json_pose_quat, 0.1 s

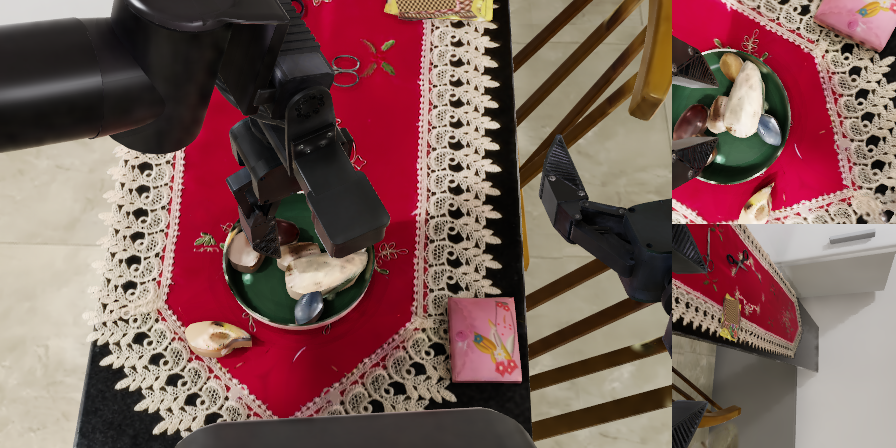R 479 -217 204, 95 15 -25, 15 -99 -2, 103. L 468 42 56, 0 -1 -100, -45 89 -1, 46. Camera 0 -5 879, 50 1 -87, 0 -100 -1
{"right": {"position": [0.479, -0.217, 0.204], "rotation": [0.055, -0.790, -0.056, -0.608], "gripper": 0.103}, "left": {"position": [0.468, 0.042, 0.056], "rotation": [0.001, -0.233, 0.973, -0.003], "gripper": 0.046}}

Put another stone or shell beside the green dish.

{"left": {"position": [0.468, 0.043, 0.043], "rotation": [0.001, -0.254, 0.967, -0.003], "gripper": 0.047}}
